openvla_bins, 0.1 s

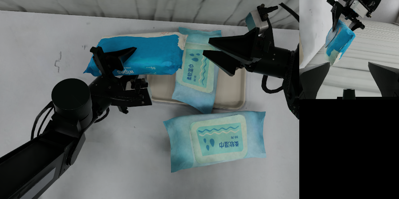R 122 -100 557, -97 -23 8, -6 -10 -99, 81. L -33 -85 600, 58 -67 46, -22 -67 -71, 47. Camera 712, 0 -22 -97

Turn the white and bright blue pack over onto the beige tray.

130 128 128 126 126 128 254 136 129 128 150 112 128 11
